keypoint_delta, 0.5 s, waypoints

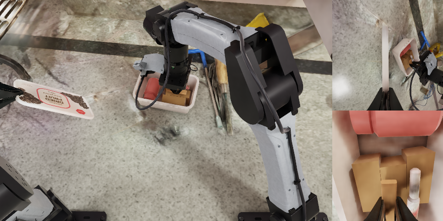R 7 664 476, 0 100 1, 25 -1 97, 13. L -328 493 349, 45 75 49, 48 -67 57, 5. Camera 730, -3 85 52, 100 3 0

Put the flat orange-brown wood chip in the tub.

R497491495500500485505501507 L506508514505483515511480524
